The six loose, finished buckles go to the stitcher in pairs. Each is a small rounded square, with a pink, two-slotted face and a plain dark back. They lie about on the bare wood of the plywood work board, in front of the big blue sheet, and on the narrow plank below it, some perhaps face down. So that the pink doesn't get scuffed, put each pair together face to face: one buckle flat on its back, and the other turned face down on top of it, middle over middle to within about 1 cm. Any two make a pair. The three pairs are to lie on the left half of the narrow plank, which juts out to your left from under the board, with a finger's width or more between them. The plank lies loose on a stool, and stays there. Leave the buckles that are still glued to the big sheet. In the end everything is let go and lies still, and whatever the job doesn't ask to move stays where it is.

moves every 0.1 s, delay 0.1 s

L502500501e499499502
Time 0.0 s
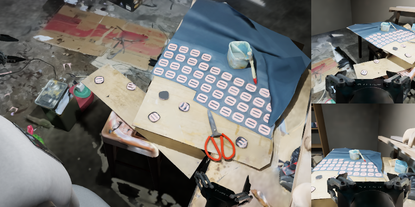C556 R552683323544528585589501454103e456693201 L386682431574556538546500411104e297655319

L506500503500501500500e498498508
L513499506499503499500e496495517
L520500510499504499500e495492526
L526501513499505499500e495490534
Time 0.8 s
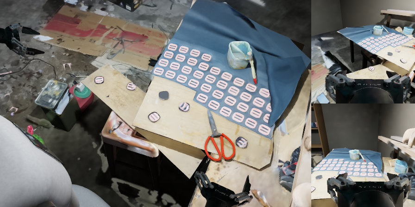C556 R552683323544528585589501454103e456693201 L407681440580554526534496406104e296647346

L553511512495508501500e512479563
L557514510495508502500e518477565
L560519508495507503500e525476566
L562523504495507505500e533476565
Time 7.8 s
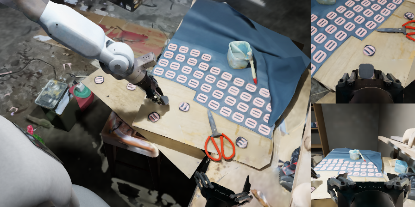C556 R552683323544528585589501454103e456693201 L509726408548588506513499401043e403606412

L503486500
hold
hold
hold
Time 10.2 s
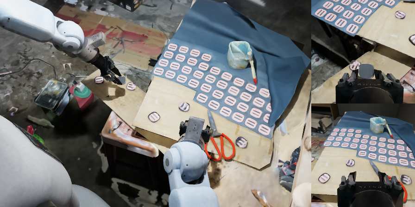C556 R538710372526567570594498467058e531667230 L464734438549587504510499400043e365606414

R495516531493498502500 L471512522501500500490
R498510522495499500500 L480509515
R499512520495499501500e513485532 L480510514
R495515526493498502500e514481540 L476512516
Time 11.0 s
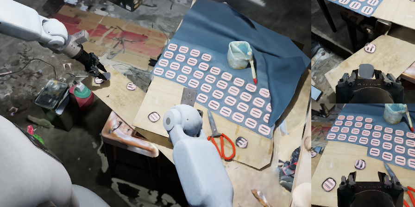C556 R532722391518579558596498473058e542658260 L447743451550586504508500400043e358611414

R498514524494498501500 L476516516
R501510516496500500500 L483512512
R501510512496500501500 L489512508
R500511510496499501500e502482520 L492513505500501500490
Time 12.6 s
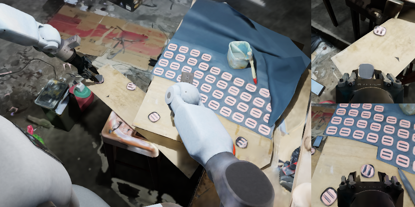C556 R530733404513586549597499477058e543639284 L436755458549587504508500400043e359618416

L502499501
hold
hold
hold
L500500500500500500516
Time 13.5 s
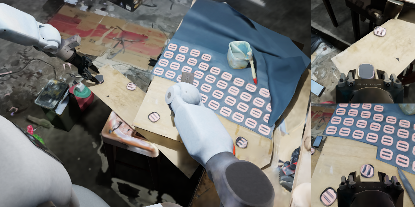C556 R530733404513586549597499477058e543639284 L436755458550587504508500400057e359617416

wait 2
L500490500
L500480500
L512478498500504500500
L524482494500509500500
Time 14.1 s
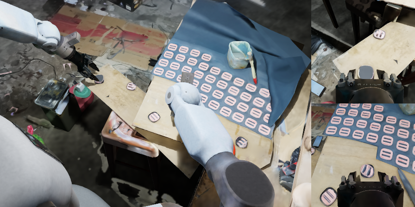C556 R530733404513586549597499477058e543639284 L437751458550587503507499400057e359616415

L532489493500511500500
L535494496501510500500
L535499494501510500500
L521500495500506500500
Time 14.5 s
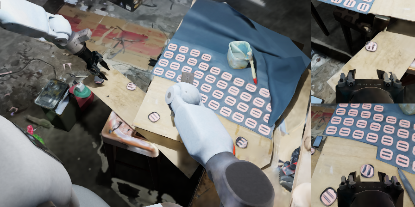C556 R530733404513586549597499477058e543639284 L452747454550587495491499400057e369614417

L520502497500506501500
L524505496500508501500
L528504494501508500500
L520504497501506500500
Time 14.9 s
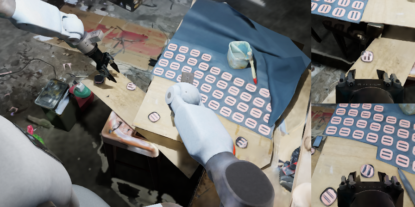C556 R530733404513586549597499477058e543639284 L462747452549587490481499402057e378616418

L511503498500504500500
L509504499500503500500
L508506499500503500500
L509506498500504500500
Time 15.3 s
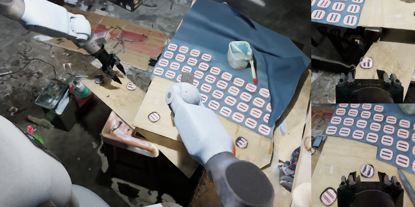C556 R530733404513586549597499477058e543639284 L466749451548587487476499403057e382618418

L506505500
L505504500501502500500
L504503499
L504503499500502501500
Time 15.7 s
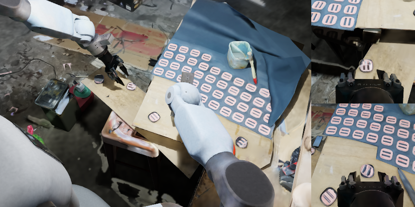C556 R530733404513586549597499477058e543639284 L469751450548587486472499404057e386620418

L504503500
L504503501
L502503500500501500500
hold
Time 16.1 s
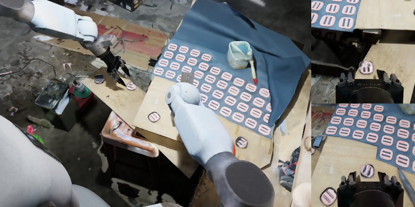C556 R530733404513586549597499477058e543639284 L470752449547587485471499404057e388621418

hold
hold
hold
R501505503 L503505499
R502510505 L505509498
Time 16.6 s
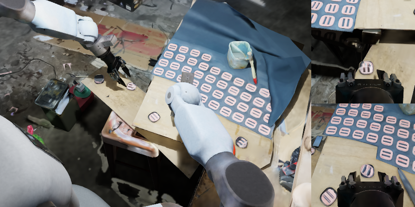C556 R530733405513586549597499477058e543639284 L471752449547587485470499405057e389621418

R503512504e498491511 L506510497
R502511501e498487511 L505508499
R504506501 L504506500
R503505502 L503505500
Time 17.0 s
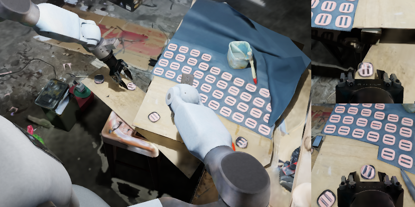C556 R531737406512586549597499477058e542637288 L473756448547587484470499405057e391624418

R502506502e498491509 L503505500
R501507502e497488510 L503504500
R503505501 L503504500
R503503502 L503504500
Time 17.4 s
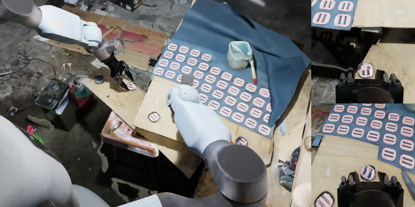C556 R531739407513586549597499477058e541634291 L474758448547587484470499405057e392625418

R502502501 L502502500
Re499495503
Re499495503
hold
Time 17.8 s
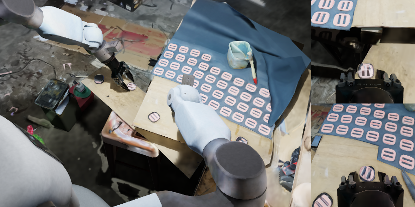C556 R532740408513586549597499477058e541633292 L474758448547587484470499405057e393626418

hold
hold
hold
R500501499500500500469 L500500500500500500469
R500502499500500500469 L500500500500500500469
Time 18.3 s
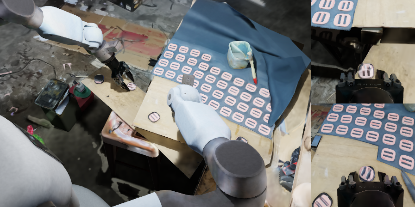C556 R532739408513586549597499477049e541633292 L474758448547587484470499405049e393626418

R500502500500500500478 L500500500500500500478
R500502499500500500487e499495503 L500500500500500500483
R500481499500500500487e500484499 L496480488500500500483
R499462498499500499487 L492460476500500500483
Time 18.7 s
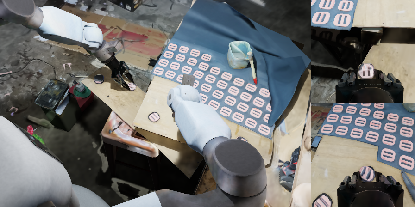C556 R532738407512587548597499477041e541631292 L474756446547587485470499405044e391624418

R500468502 L495469482
R498488503 L499490491
R499502498 L496502497
R499502498 L497502499
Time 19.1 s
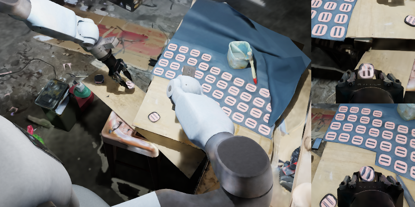C556 R532729408514586549597498477041e541626291 L473748442548587484470499405044e387616418

R499502498 L497501499
R499502498 L498500500
R499501499
hold
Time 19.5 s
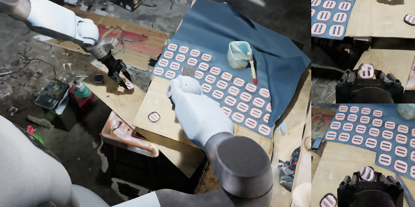C556 R532730408513586549597498477041e541626291 L473748442547587484470499405044e386616418

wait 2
L496503489
L493506479
L492506475
L495509483499499500490
L498511491
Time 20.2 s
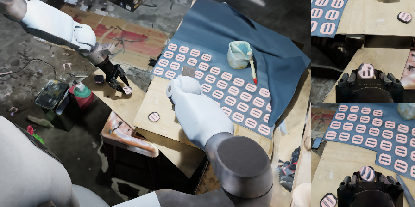C556 R532730408513586549597498477041e541626291 L470750436547587485470500404044e384615418

L498512493
L499510493
L500508494
L500507494
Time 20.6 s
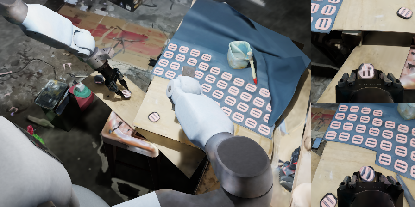C556 R532730408513586549597498477041e541626291 L469754434547587485472499404044e384617418

L501506495
L501506495
L501506496
L501505496
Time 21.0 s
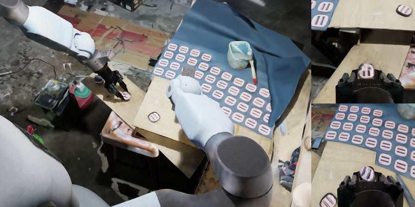C556 R532730408513586549597498477041e541626291 L469756433547587485472499404044e385618418

L501503497
L502501498
L502501498
L502501498
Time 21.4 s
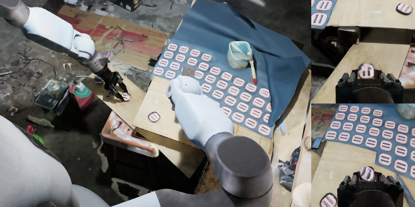C556 R532730408513586549597498477041e541626291 L468757432547587485471499404044e385619418

hold
hold
hold
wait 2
R499491499503500508490 L500500500501500500537
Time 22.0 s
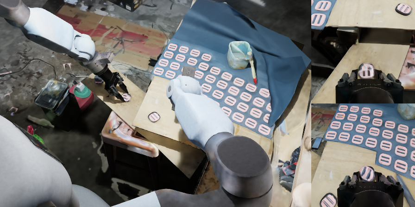C556 R532730408513586549597498477041e542626289 L469757432547587485471499404044e385619418

R498481498506500515490 L500500500501500500537
R502476497508501517490 L500490499500500500530
R500474498508501517490 L500479500500500500511
R499475496508501517490e505492475 L500478501500500498500
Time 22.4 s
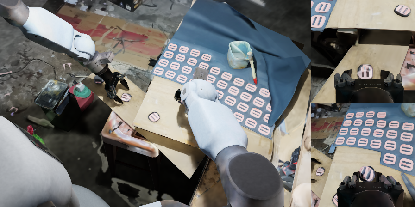C556 R529723406495583556595520478041e544626281 L469755431547587485471499404080e384618418

R498476495508501517490e503493477 L499483500499501497500
R500476494508501517490 L498482498498501495500
R500476494508501517490 L501475499499501493500
R498477494508501517490 L502468496498502490500
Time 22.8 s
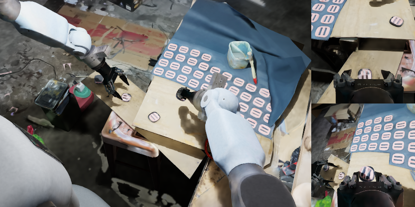C556 R527714404475572565586547482041e545626271 L470747431552584483470499405080e379614417

R497478493508500518490 L504462492497503489500
R497480494507500516490e501501488 L504463492497502489500
R500483494506501514490e500498491 L506463491498502489500
R500486495505501511490 L505469492498502491500
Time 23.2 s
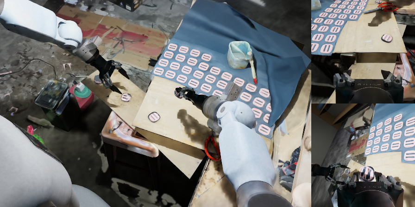C556 R524706401458556572572569488041e546628264 L471733428564574478466500406080e368611416

R502486496505501510490 L507468491498503490500
R499485496505501511490 L508466490498503489500
R498485496505501512490 L508465489498502489500
R498485495505500511490 L509465488498502489500
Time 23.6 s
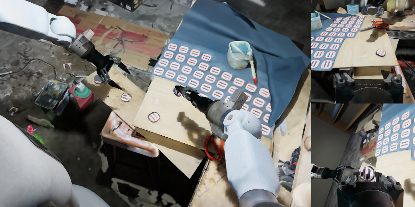C556 R522699399449541576557582494041e546629261 L474718424574561472463503407080e359610414

R498487495505500511490e500499498 L509464488497503489500
R499485496505501511490e500498499 L509464488497503489500
R501492497503501506490 L507476493499501493500
R500490498503501507490 L508477491498501493500
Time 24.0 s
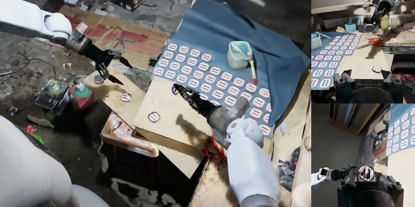C556 R520694397444529578545589500041e546631260 L477706419580550467460504409080e354611412

R498487496504500510490 L510469488498502490500
R498487495505500511490 L511465487498503489500
R501491497504501507490 L508476490498502492500
R499491497503501508490e500498502 L509477490498502492500
